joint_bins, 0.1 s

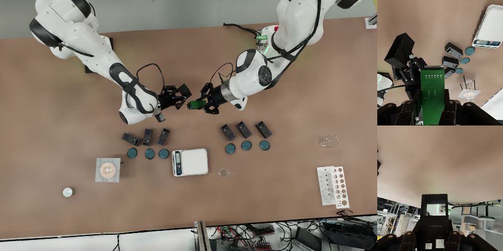R joints 42 7 -2 -136 83 122 31, 270 -34 213, -39 78 -48, -83 -53 -19, 41. L joints -57 -9 6 -128 -34 146 -125, 368 31 384, 9 -61 -79, 99 15 0, 35. Camera 584 -39 1525, -11 1 -99, 7 100 0

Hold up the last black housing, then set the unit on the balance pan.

124 133 128 129 138 117 123 3 128 128 128 128 128 128 128 0
